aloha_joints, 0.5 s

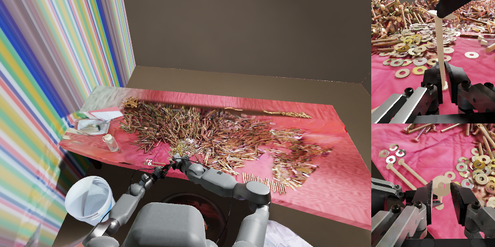R joints 5 66 -70 75 83 -14 14, 634 95 100, 56 51 -65, 68 -74 0, 24. L joints 44 -68 1 -55 -27 -19 26, 636 105 35, 78 -60 -20, -61 -80 1, 7. Camera -46 -31 1287, 65 4 -76, 10 -100 3
[0.771, -1.185, 0.024, -0.960, -0.472, -0.327, 0.445, 0.07, 0.094, 1.159, -1.229, 1.316, 1.441, -0.248, 0.244, 0.24]

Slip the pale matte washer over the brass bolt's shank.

[0.771, -1.185, 0.024, -0.960, -0.472, -0.327, 0.446, 0.00, 0.089, 1.169, -1.232, 1.297, 1.437, -0.242, 0.236, 0.00]
